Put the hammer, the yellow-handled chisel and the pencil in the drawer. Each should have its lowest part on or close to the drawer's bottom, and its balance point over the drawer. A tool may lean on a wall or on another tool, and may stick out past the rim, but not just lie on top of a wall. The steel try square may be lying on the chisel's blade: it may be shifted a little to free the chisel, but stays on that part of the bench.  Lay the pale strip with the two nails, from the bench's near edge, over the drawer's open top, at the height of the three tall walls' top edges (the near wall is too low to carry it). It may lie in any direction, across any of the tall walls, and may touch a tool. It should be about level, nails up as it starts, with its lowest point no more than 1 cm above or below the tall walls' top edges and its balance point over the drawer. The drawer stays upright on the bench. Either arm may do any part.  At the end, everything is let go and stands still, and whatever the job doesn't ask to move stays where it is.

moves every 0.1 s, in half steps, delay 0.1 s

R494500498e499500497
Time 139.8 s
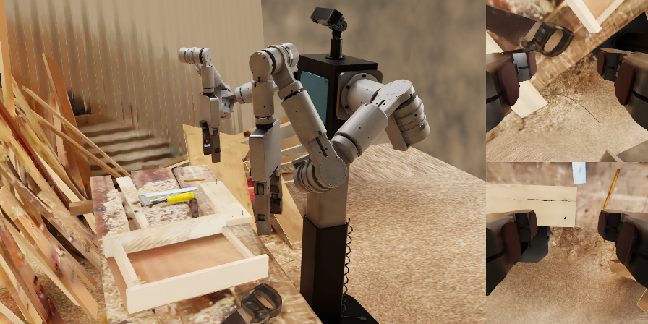C520 R465686782503600500465501594101e475628843 L519660569507600505536493593102e555617553

R477500492498502499500e498502493
R457500489496506501500e495504490
R439500486496510501500e495504485
R425502490496512499500e491502478
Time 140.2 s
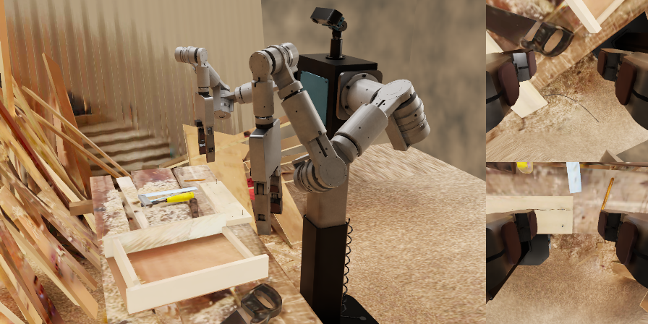C520 R458686782502600499469502595101e474628841 L519660569507600505536493593102e555617553

R418506498497514497500e491504473
R417514506498514493500e489504471
R423522513499514491500e488504468
R434532523500514487500e489504466
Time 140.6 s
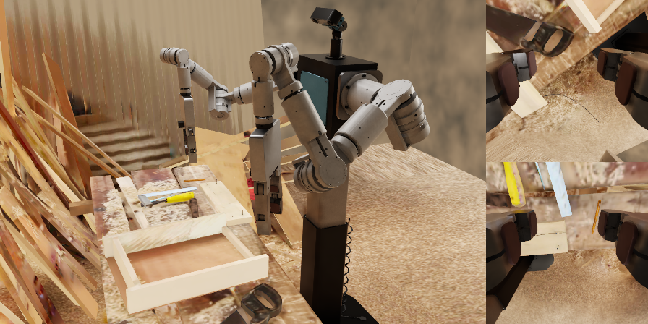C520 R439688784505600498480503598101e472628836 L519660569507600505536493593102e555617553

R451542529502512484500e490504464
R471548534502510482500e490504464
R490552535504506478500e490502464
R507554532504502476500e490500464
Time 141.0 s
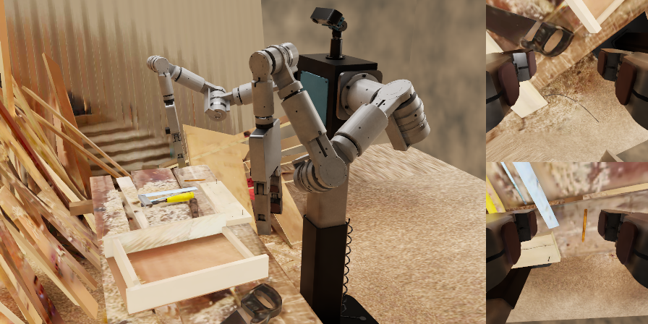C520 R430697792518598500489502599101e469629829 L519660569507600505536493593102e555617553

R521552531504500476500e493500468
R531548526504498476500e494500470
R537542522504496478500e494502475
R534534517502496482500e497502480
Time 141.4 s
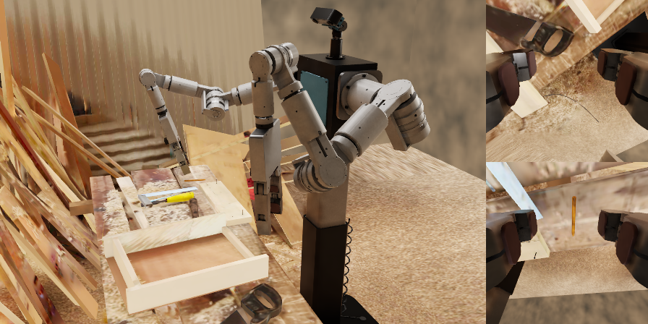C520 R435708800536593504490500599101e468629822 L519660569507600505536493593102e555617553

R528524510500496487500e499502485
R518514502500498494500e499504491
R505508498e499502496
R499504496
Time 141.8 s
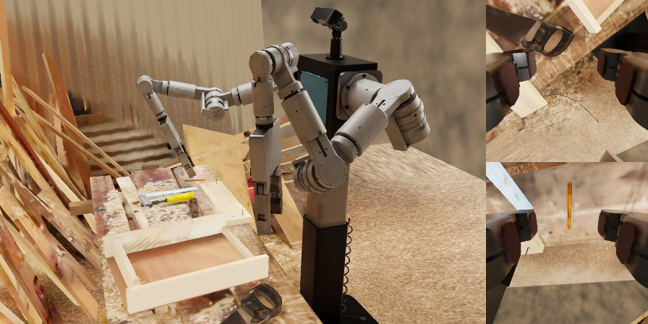C520 R440711803543590506488499599101e467629820 L519660569507600505536493593102e555617553

R499504496
R499504496
R499504496
R499504497
hold
R499502496
R499502496
R499504497
R499504497
R499502496
R499502496
R499504496
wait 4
R506508502499500496479
R511516504500500494479
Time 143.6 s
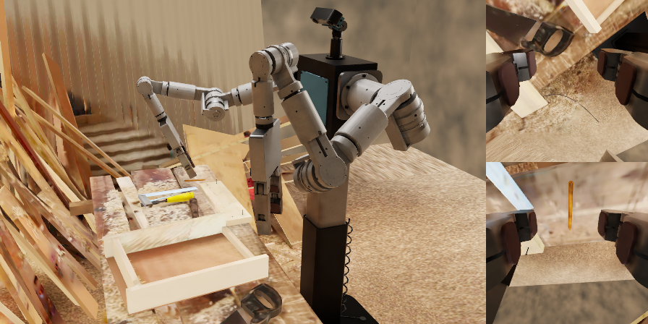C520 R440712803544590505488500599091e467629819 L519660569507600505536493593102e555617553

R513518505502500494477
R513520505500498494481
R513520505500498494481e498490510
R513518505501500496481e500490511
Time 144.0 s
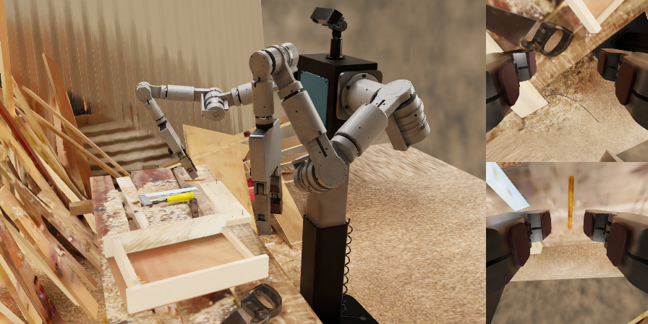C520 R443716802548588506487501599050e467629819 L519660569507600505536493593102e555617553

R509516510503500497493
R507516505
R504512501
R502510501
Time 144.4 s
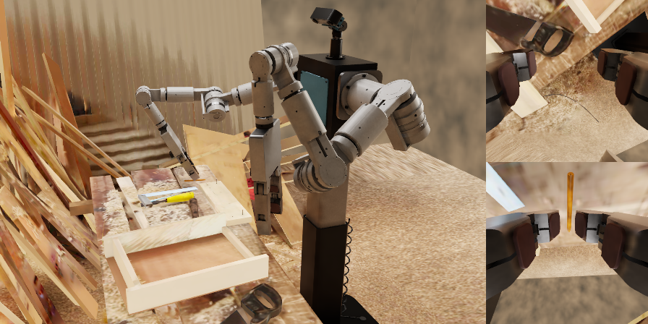C520 R444720804549587506487500599034e467628819 L519660569507600505536493593102e555617553

R500508500
R500506500
R500506500
R500506500
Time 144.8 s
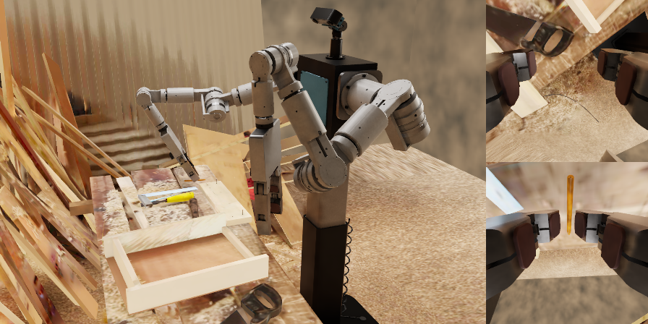C520 R444721804549587506487500599033e467628819 L519660569507600505536493593102e555617553

R504504499500500500484
R506502500500500500484
R508504501e504500512
R508504501e503502514
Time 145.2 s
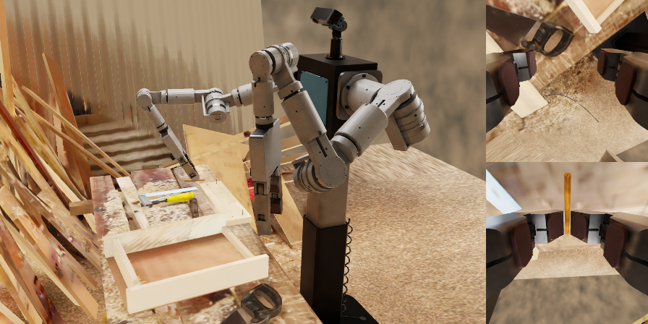C520 R445722803549587507487500599015e468629820 L519660569507600505536493593102e555617553

R507504509
R508502503
R506500502
hold
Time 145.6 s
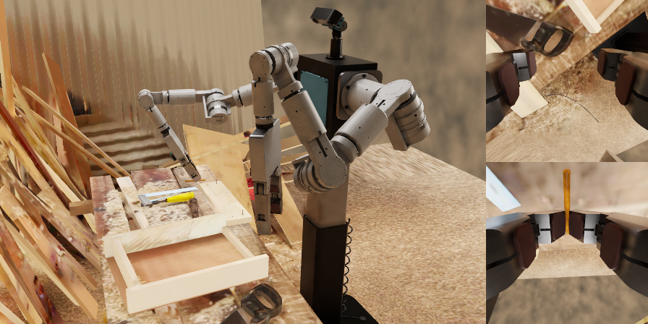C520 R447723804549587507487500599016e468630822 L519660569507600505536493593102e555617553

hold
hold
R502488501
R502476501
R498474499
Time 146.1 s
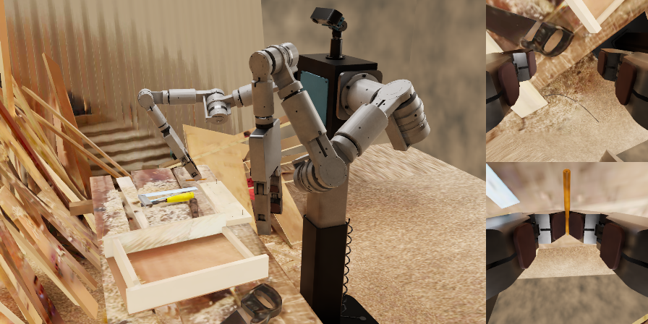C520 R448721804550587507487499599016e469630822 L519660569507600505536493593102e555617553

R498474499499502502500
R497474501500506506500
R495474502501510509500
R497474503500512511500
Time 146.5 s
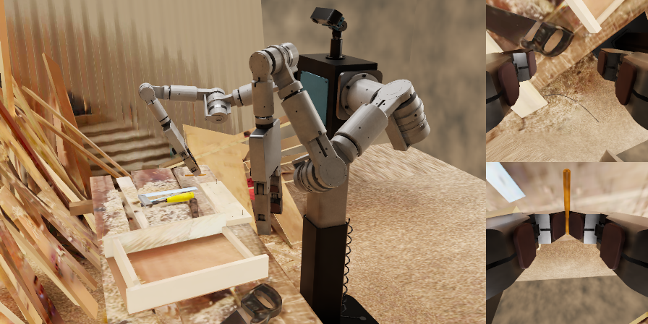C520 R447715804547588506490499600016e469630826 L519660569507600505536493593102e555617553

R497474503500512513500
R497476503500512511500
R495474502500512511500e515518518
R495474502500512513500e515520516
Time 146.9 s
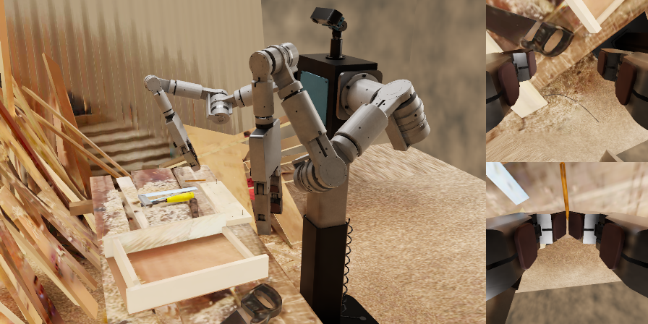C520 R446709804540592502500498600016e473633832 L519660569507600505536493593102e555617553

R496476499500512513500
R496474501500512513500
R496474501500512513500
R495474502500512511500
